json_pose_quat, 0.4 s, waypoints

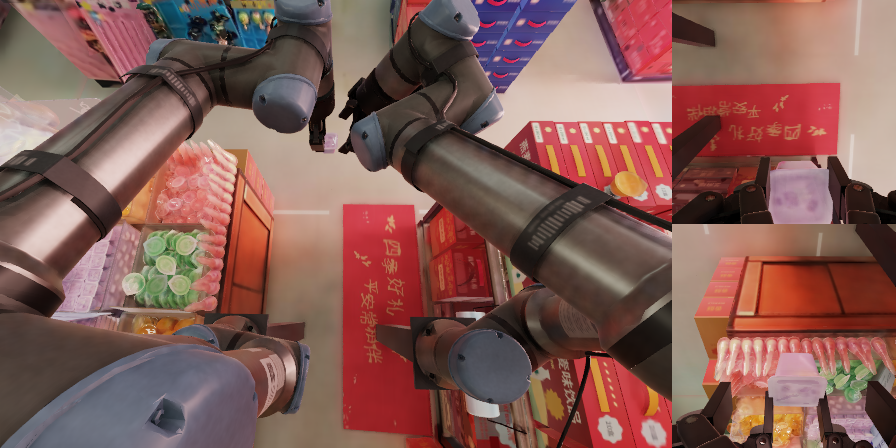R 470 -4 470, -1 50 -87, -100 -1 1, 87. L 469 48 452, 0 0 -100, 100 0 0, 40. Camera 74 -6 1017, 32 2 -95, 2 -100 -2
{"right": {"position": [0.470, -0.004, 0.470], "rotation": [0.181, -0.685, 0.681, 0.186], "gripper": 0.087}, "left": {"position": [0.469, 0.048, 0.452], "rotation": [0.001, 0.706, 0.708, 0.002], "gripper": 0.040}}

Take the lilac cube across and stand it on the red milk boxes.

{"right": {"position": [0.469, 0.012, 0.443], "gripper": 0.076}, "left": {"gripper": 0.025}}
